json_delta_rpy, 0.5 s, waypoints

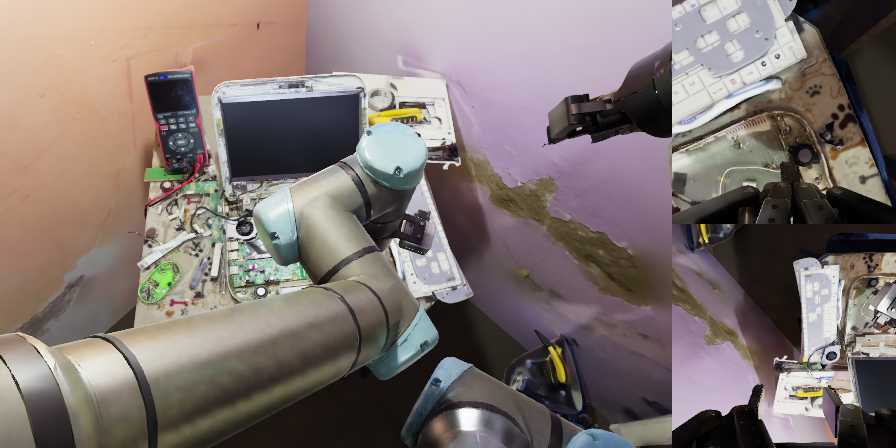R 359 -340 361, 38 0 -93, 0 100 0, 50. L 350 -123 49, 0 0 -100, -92 40 0, 0. Camera 71 6 767, 44 -13 -89, -14 -99 8

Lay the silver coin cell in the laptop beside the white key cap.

{"right": {"position": {"x": 0.0, "y": -0.2, "z": 0.2}, "grip": 0.57}, "left": {"position": {"x": -17.9, "y": -3.6, "z": 2.0}, "rotation": {"roll": -0.2, "pitch": -0.1, "yaw": 0.0}}}
